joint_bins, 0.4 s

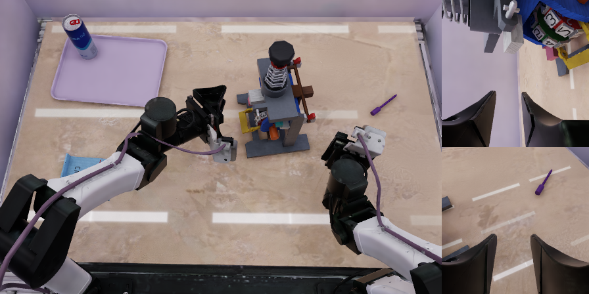R joints 22 77 17 45 42 12, 341 -283 102, 91 -35 -21, -36 -93 -4, 41. L joints -32 99 52 34 25 80, 413 10 172, 54 -81 -22, -35 2 -94, 30. Camera 1 -10 907, 37 3 -93, 2 -100 -2

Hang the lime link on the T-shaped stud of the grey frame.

97 140 147 113 119 138 126 130 123 134 107 124 121 86
